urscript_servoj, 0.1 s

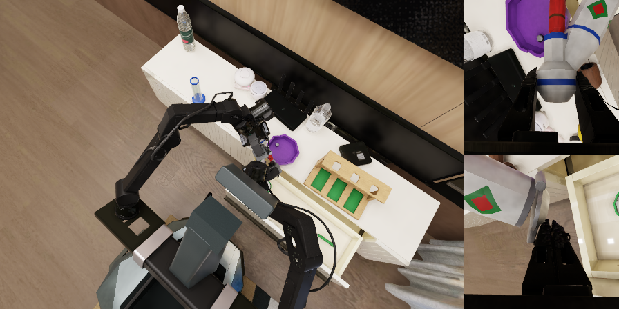R joints 55 118 -75 -15 -30 56, 374 40 249, 62 32 -72, -23 -80 -56, 0. L joints -34 112 -118 46 6 98, 451 84 328, 30 -34 -89, -76 48 -44, 34. Camera 120 -45 1140, 25 21 -94, 64 -77 0
servoj([0.9591, 2.0569, -1.3128, -0.2630, -0.5311, 0.9817]) # right
rq_move(255) # right
servoj([-0.5949, 1.9527, -2.0640, 0.8057, 0.1069, 1.7123]) # left
rq_move(166) # left

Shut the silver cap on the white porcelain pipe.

servoj([0.9994, 2.0959, -1.2923, -0.4074, -0.6566, 1.0124]) # right
servoj([-0.5994, 1.9556, -2.0704, 0.8079, 0.1070, 1.7099]) # left
rq_move(255) # left
